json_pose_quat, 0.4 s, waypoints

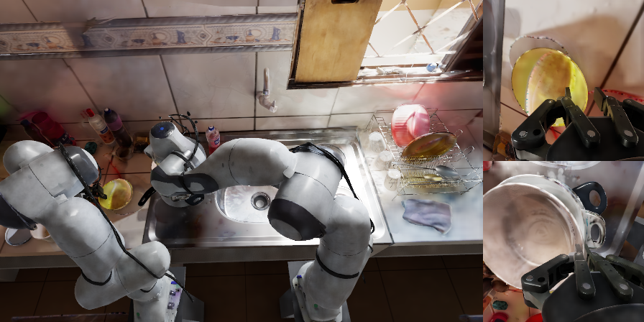R 349 228 203, 1 13 -99, -100 -9 -2, 7. L 370 594 50, 9 -33 -94, -25 91 -34, 43. Camera -148 -33 1152, 53 -1 -85, -4 -100 -2
{"right": {"position": [0.349, 0.228, 0.203], "rotation": [0.051, -0.739, 0.671, 0.038], "gripper": 0.007}, "left": {"position": [0.370, 0.594, 0.050], "rotation": [0.022, -0.133, 0.976, -0.170], "gripper": 0.043}}

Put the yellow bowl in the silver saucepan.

{"right": {"position": [0.350, 0.223, 0.174], "rotation": [0.025, -0.728, 0.671, 0.139], "gripper": 0.000}, "left": {"position": [0.375, 0.595, 0.034], "rotation": [0.019, -0.129, 0.977, -0.166], "gripper": 0.003}}
